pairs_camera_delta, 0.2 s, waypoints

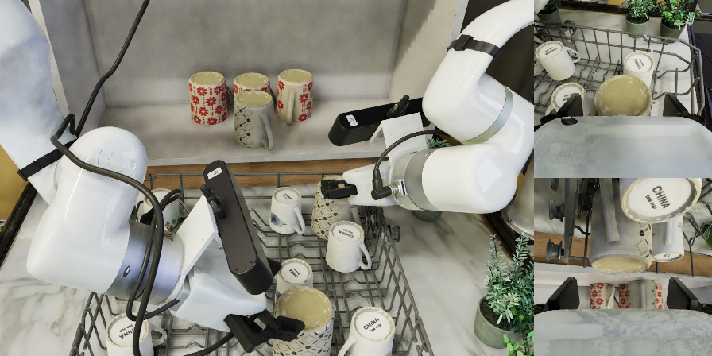R 137 7 772, -36 2 93, -91 23 -35, 88. L 24 156 584, 78 34 52, 26 58 -77, 88. Camera 601, 1 -80 -59

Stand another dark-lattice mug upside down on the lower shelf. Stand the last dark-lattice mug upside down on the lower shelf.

R: position x=-3 y=+2 z=+15 rotation rx=+0.1 ry=+0.2 rz=-0.1 grip=+1 | L: position x=+10 y=+7 z=+8 rotation rx=+0.0 ry=-0.1 rz=+0.0
